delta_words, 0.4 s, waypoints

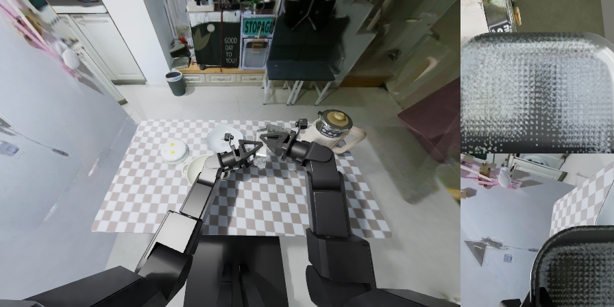R 107 370 275, -80 17 58, 30 95 13, 2. L 98 423 258, 95 -18 27, -13 -98 -18, 98. Base. Camera 615, -1 87 50, 100 1 0

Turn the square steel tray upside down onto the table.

R near 1 tipaway 0 open 24 L left 2 down 2 tipaway 0 close 41 B500500500
